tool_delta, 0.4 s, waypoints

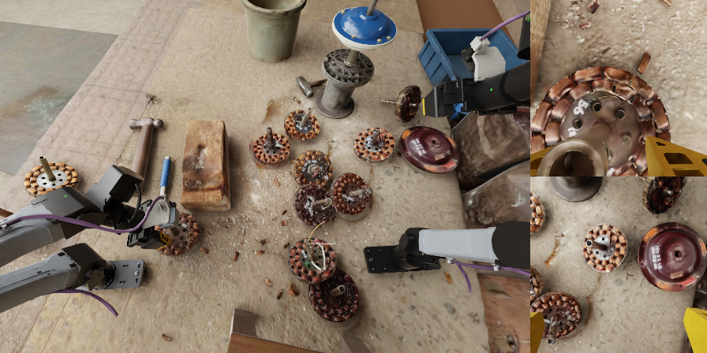R 419 396 380, -2 88 48, 100 -2 8, 93. L -242 641 163, 55 84 -4, 14 -14 -98, 40. Camera 716, 2 89 46, 100 -2 0

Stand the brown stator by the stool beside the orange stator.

R500500500 L508491508503504501499
